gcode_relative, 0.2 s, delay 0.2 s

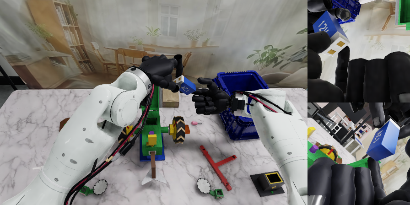R 532 -135 299, 10 72 69, -16 -67 72, 52, tips -30 -122 202, -17 -186 199, -30 -137 94, -13 -136 82, 2 -128 80. L 530 -89 335, 4 -75 -66, 98 -10 17, 22, tips -31 151 185, -20 170 179, -29 139 86, -18 136 76, 1 130 70. Camera 86 -10 715, 68 0 -73, -1 -100 0

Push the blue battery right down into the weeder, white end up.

T1 G91 G1 X1.7 Y-12.3 Z-11.1 A0.0 B0.0 C0.0 S56.0
T2 G91 G1 X-0.2 Y0.0 Z-0.7 A0.2 B0.1 C0.1 S12.2
